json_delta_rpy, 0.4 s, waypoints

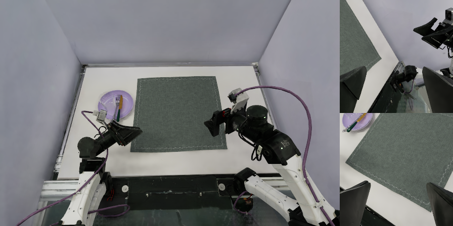R 207 -169 299, 75 50 -43, 48 -86 -17, 91. L 187 148 235, 57 -81 13, -50 -22 83, 92. Camera -156 27 953, 51 -2 -86, -2 -100 1

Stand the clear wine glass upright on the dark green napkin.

{"left": {"position": {"x": 65.5, "y": 74.4, "z": -58.0}, "rotation": {"roll": 24.9, "pitch": -8.0, "yaw": 18.2}}}
